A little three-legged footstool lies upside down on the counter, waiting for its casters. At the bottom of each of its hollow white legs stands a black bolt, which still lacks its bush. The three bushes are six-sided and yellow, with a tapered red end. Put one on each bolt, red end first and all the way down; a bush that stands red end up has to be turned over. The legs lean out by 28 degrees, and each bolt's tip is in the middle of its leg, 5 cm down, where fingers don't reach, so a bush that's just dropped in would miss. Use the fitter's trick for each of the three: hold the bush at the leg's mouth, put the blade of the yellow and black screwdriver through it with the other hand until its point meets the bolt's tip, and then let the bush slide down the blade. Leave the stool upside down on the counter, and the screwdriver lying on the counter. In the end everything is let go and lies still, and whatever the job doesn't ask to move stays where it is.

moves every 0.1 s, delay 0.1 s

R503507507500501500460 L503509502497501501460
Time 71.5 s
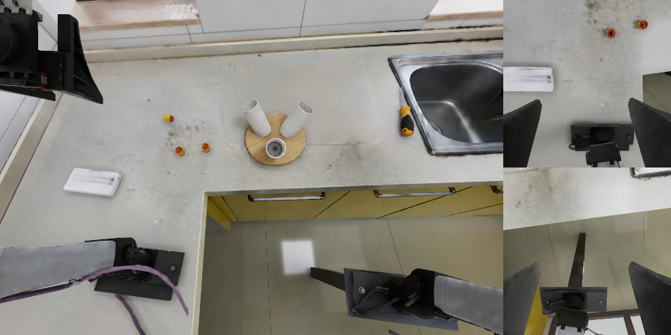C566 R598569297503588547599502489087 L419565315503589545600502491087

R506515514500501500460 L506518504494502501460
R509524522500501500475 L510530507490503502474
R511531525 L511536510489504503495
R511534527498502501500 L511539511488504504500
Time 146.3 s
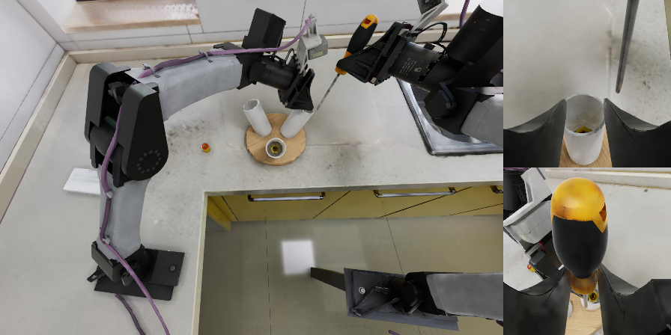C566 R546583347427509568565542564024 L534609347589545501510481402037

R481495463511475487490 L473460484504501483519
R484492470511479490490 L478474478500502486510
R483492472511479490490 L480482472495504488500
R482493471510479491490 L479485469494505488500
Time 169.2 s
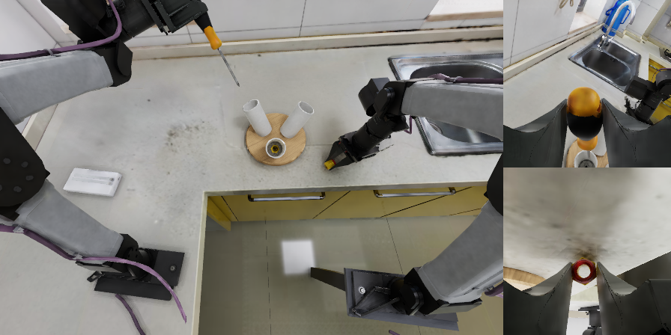C566 R550638309474596492539502408022 L472559367588487546537458417032

R502501500
R502501500
R502501500
R502501500
R502501500
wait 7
R501501500500499500522
R501501500500499500522
R500500500500499500519
R494497502500500504500
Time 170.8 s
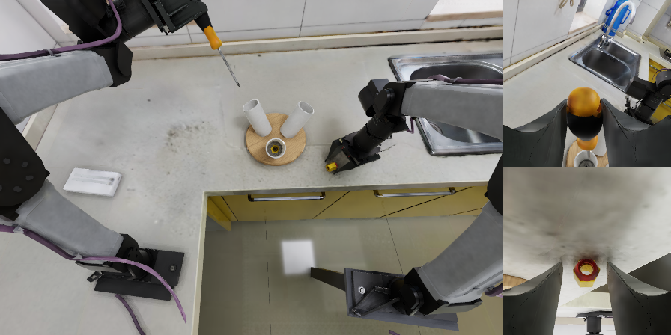C566 R552640309479597491540501408043 L472559367588487546537458417032

R493497502501501505500
R493496502501501505500
R493497501500501504500
R495490501500500503500
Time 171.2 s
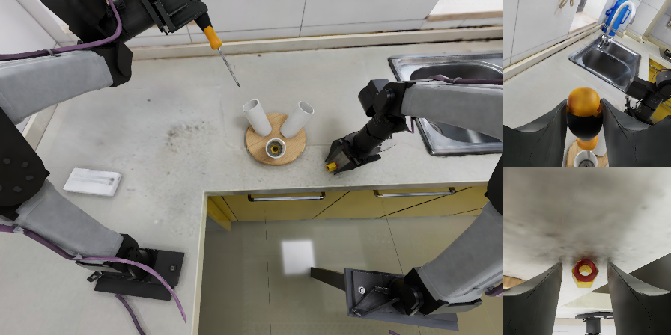C566 R552640309478597491540501408043 L472559367588487546537458417032

R498483502
R499472504504495498500
R497462511508490496500
R498455514513484492500
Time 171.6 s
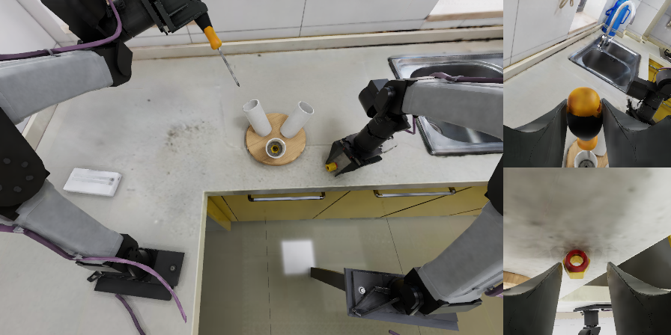C566 R552636306477596487541497409043 L472559367588487546537458417032

R496454513516480489500
R497456509516477487500
R499457507515477485500
R502464507513481487500
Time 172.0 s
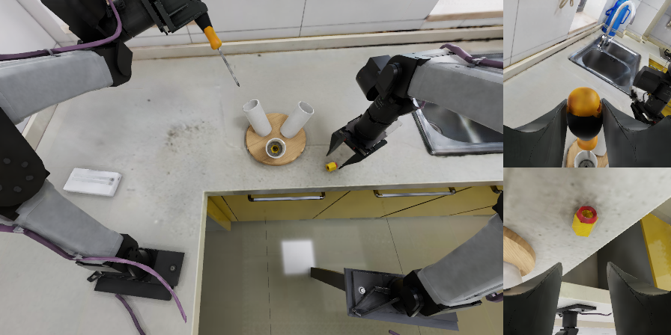C566 R550625307487599492558501418043 L472559367588487546537458417032

R503470507512485489500
R504479507510478493500
R503484507508468495500
R501487507507451497500
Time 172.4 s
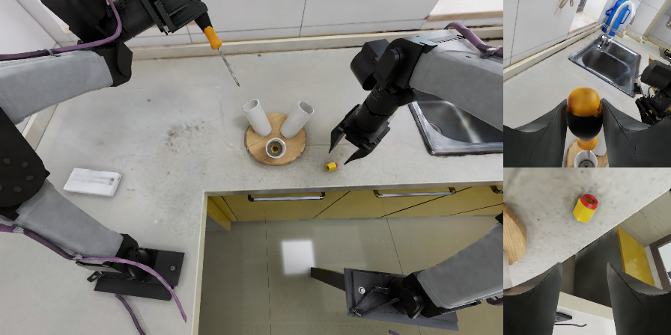C566 R551619307496600498572502431043 L472559367588487546537458417032

R501490506506438497500
R501495505504429497500
R502499504502424496500
R503500505502422497500
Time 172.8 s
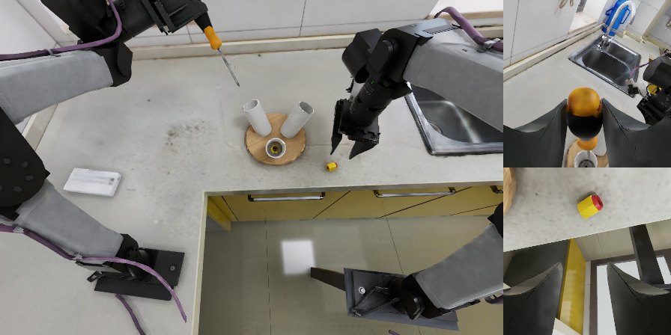C566 R552616307496600501598504482043 L472559367588487546537458417032

R503498506502422497500
R503497508503422497500
R502497508503421498500
R502497508502421498500
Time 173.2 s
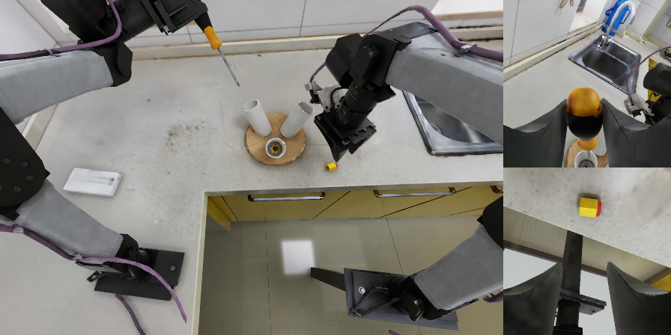C566 R554617308497600499584503554043 L472559367588487546537458417032

R502497505502421497500
R501496504502421498500
R500493505504420499500
R499491506504429500500
